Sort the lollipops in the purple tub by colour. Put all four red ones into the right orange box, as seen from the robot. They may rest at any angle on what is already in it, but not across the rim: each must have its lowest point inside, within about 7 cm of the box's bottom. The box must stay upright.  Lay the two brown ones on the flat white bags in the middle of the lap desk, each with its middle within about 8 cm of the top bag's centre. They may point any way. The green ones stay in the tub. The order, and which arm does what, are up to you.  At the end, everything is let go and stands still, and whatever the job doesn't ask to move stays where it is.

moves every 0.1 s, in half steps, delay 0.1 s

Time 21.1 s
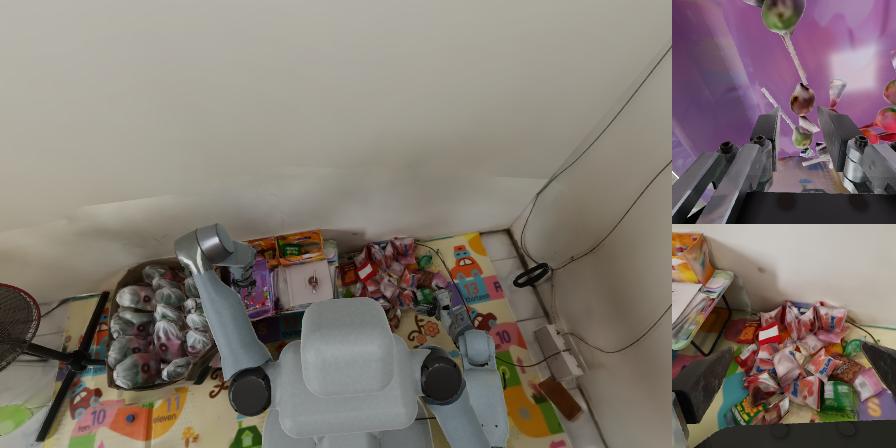C561 R575814356474558577594496535102e597766208 L407857362482597484598518497031e418696341

L500512500
L498512499
L498512499
L498512499
L498512499
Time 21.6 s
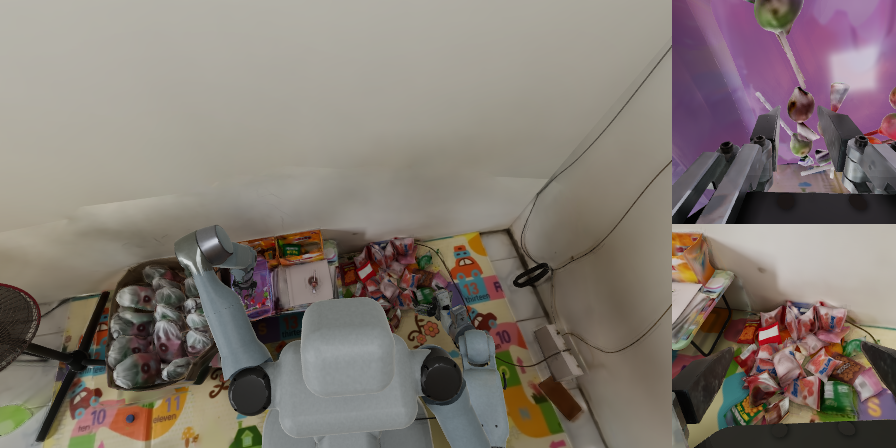C561 R575814356474558577594496535102e597766208 L406860362482597484598518497031e417699342

L498508499
hold
hold
hold
L502500501500500500470
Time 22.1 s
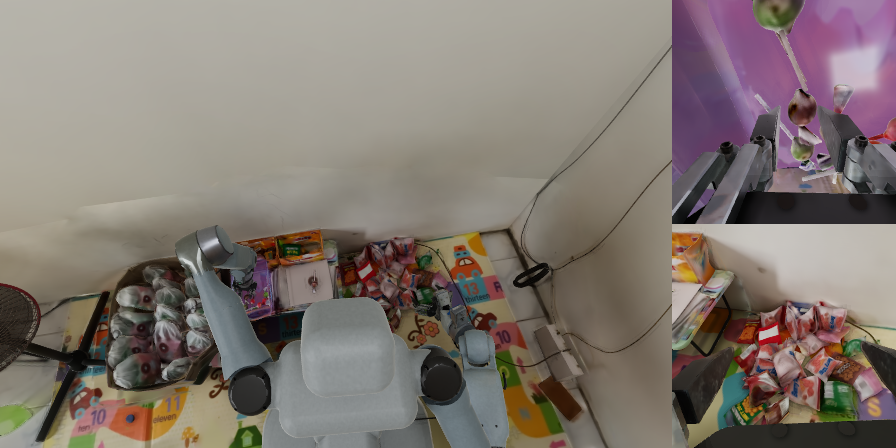C561 R575814356474558577594496535102e597766208 L406861362482597484598518496031e417700342

L502500501500500500470
L500500500500500500480
L500498500500500500480
L500498500500500500480
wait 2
L496494503500494500490
L494488504500486500490
L495472506500488500490
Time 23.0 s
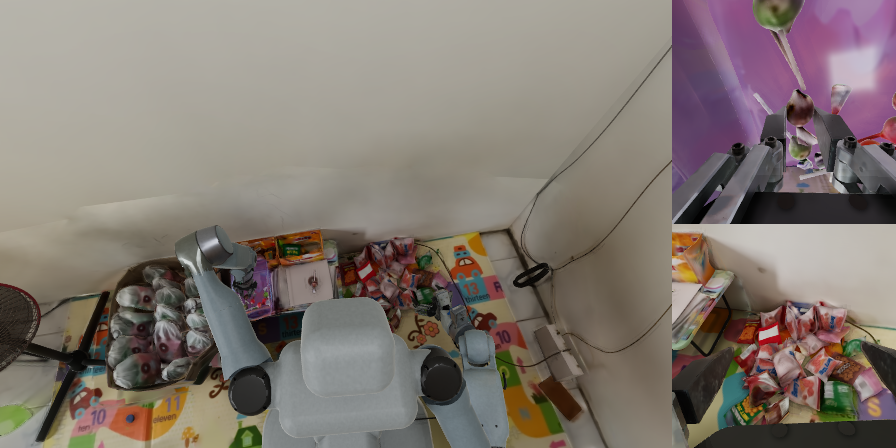C561 R575814356474558577594496535102e597766208 L406860362483597483598517501021e416698341

L497458507
L501456507e488466479
L504460502e488468479
L504478500
L504492500
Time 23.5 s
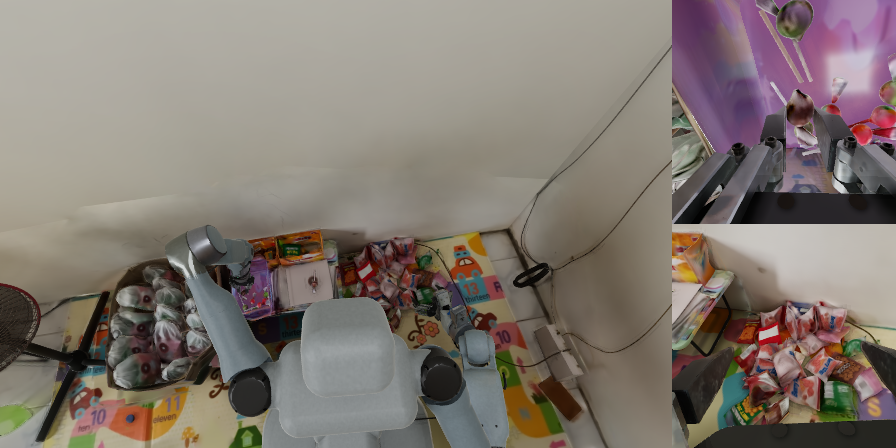C561 R575814356474558577594496535102e597766208 L406851364483597483598518503021e415693338

L502500496
hold
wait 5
L511474505
L520448509
L534418522
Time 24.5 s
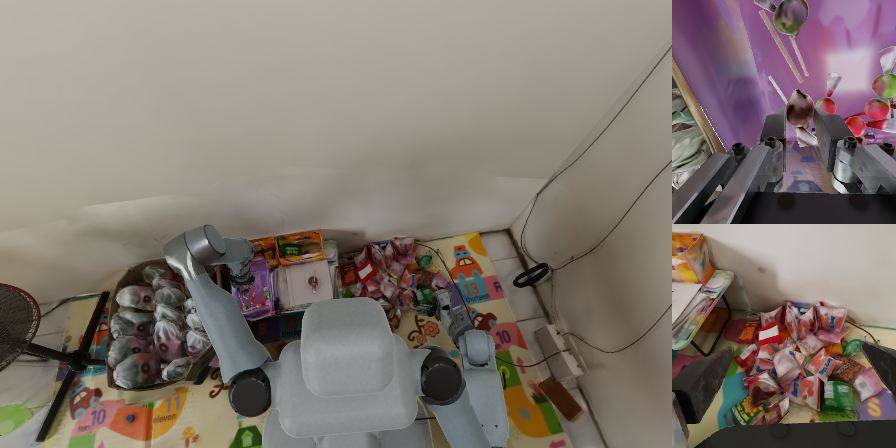C561 R575814356474558577594496535102e597766208 L408846364483597483598518503021e416688336

L542404524
L562408527504508500490
L577420525506512501490
L584454515506516501490
L577482510505518503490
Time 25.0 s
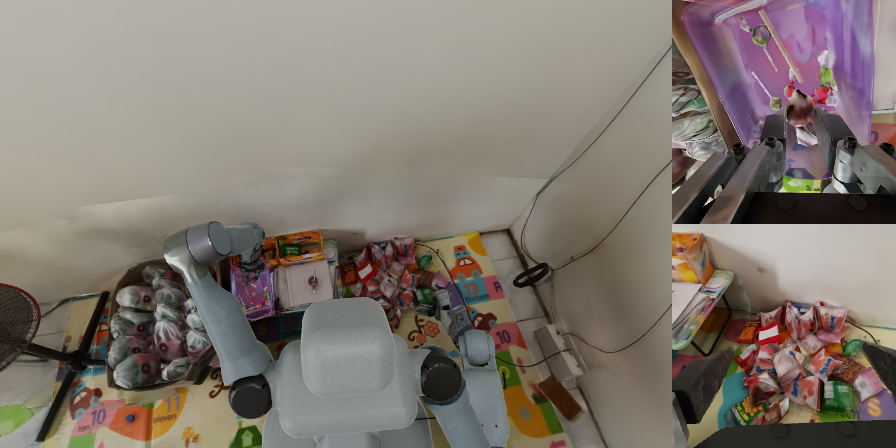C561 R575814356474558577594496535102e597766208 L423827370482598488598518497021e424675332

L575496500504518502490e514496502
L547498502502512501490e489504499
L550508501503512499490
L561520502506516501490
L578524499506522501490e506522520
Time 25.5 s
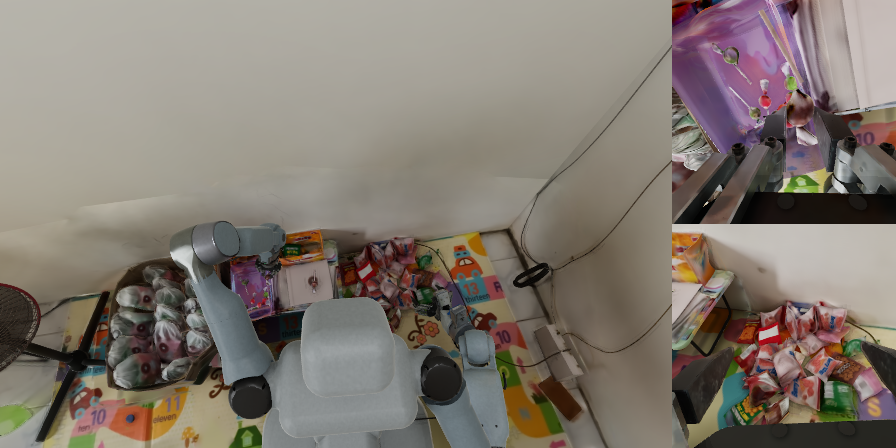C561 R575814356474558577594496535102e597766208 L438827371479598494597520486021e428674333

L548516496502514501490e481526513
L550520497503512499490
L559526501504516500490
L574532497504520502490e504544530
L564542501504518502490e488562534
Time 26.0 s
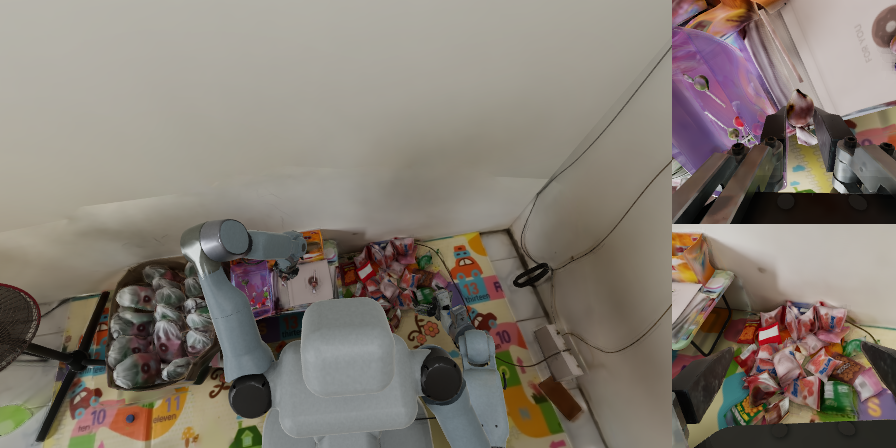C561 R575814356474558577594496535102e597766208 L451832372476597502593524472021e430681338

L566552500504514497490
L556550504503512499490
L537552506502508501490e490572531
L518552508e467582524
L514552502
